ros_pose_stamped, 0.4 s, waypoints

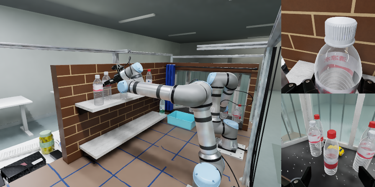R 365 -803 264, 39 -82 -42, -90 -43 0, 87. L 781 329 588, 87 25 -43, 27 -96 -1, 65. Camera -125 1032 774, 61 -76 -22, -78 -62 0
right_pose: {position: {x: 0.3648, y: -0.8026, z: 0.2641}, orientation: {x: 0.712, y: -0.451, z: 0.455, w: 0.286}}
right_gripper: {position: 0.0875}
left_pose: {position: {x: 0.7806, y: 0.3290, z: 0.5879}, orientation: {x: -0.838, y: -0.113, z: -0.529, w: 0.075}}
left_gripper: {position: 0.0654}

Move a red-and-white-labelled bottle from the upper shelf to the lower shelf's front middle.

right_pose: {position: {x: 0.3648, y: -0.8026, z: 0.2641}, orientation: {x: 0.712, y: -0.452, z: 0.455, w: 0.286}}
right_gripper: {position: 0.0872}
left_pose: {position: {x: 0.7425, y: 0.3195, z: 0.5924}, orientation: {x: -0.835, y: -0.114, z: -0.533, w: 0.075}}
left_gripper: {position: 0.0256}
